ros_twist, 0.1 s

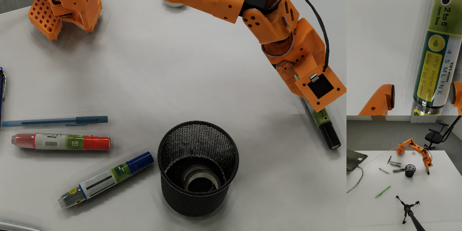R 211 303 43, 36 54 -76, 18 -84 -51, 28. Camera 477 33 581, -44 12 -89, 27 96 0

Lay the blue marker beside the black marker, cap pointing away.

twist: {linear: {x: -0.026, y: -0.176, z: 0.056}, angular: {x: -0.89, y: -0.48, z: 0.89}}
gripper: {position: 0.034}
